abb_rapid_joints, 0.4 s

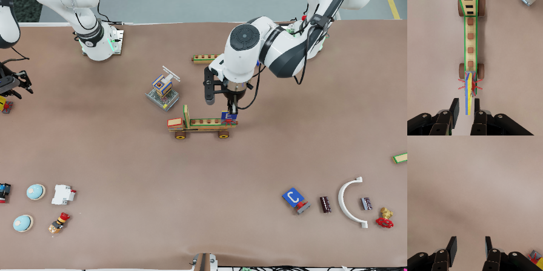R joints -6 -19 -21 -151 -8 133 -51, 368 -703 199, 1 1 -100, 52 -86 0, 43. L joints -23 13 -22 -109 7 121 41, 450 117 237, 0 -1 -100, -100 -2 0, 24. Camera 861 37 1038, -35 -2 -94, -1 100 -2
T_ROB_R: MoveAbsJ [-5.5,-19.4,-21.2,-150.7,-7.6,132.5,-50.6], vmax, fine, tool0;
T_ROB_R: g_MoveTo 42.7;
T_ROB_L: MoveAbsJ [-22.9,12.6,-22.4,-109.1,6.5,121.1,41.1], vmax, fine, tool0;
T_ROB_L: g_MoveTo 24.3;

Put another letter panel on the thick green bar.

T_ROB_R: MoveAbsJ [-9.2,-13.2,-25.5,-145.7,-7.7,133.7,-49.4], vmax, fine, tool0;
T_ROB_R: g_MoveTo 42.3;
T_ROB_L: MoveAbsJ [-22.9,12.5,-22.4,-109.3,6.5,121.1,41.1], vmax, fine, tool0;
T_ROB_L: g_MoveTo 23.8;
